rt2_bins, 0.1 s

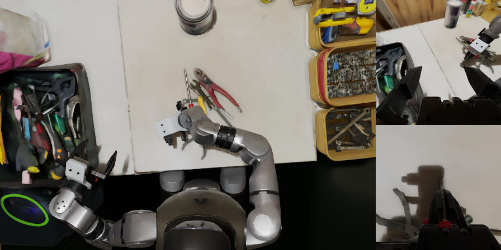R 217 92 13, -15 42 -90, 94 34 0, 4. L 163 278 181, 75 -31 -59, -37 -93 3, 82. Camera 292 -7 874, -9 6 -99, 0 -100 -6

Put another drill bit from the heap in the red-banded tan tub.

0 129 128 140 128 127 128 255 128 128 128 128 128 128 0
